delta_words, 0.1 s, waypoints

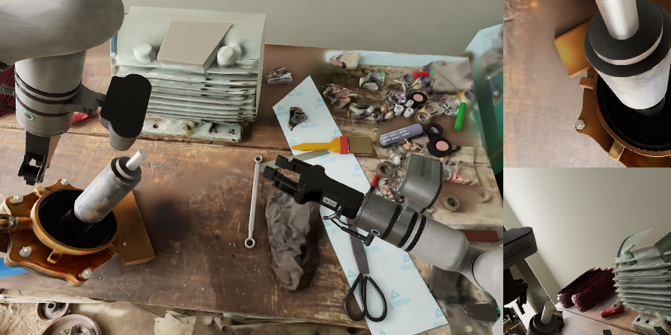R 44 438 248, -85 6 52, 48 47 74, 38. L -325 412 233, -54 84 -4, -1 -6 -100, 19. Camera 648, 0 87 50, 100 0 0

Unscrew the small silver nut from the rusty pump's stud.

R left 30 near 10 tipnear 1 ccw 6 tipleft 3 close 1 L right 10 up 10 near 20 tipnear 8 cw 3 tipleft 4 close 1
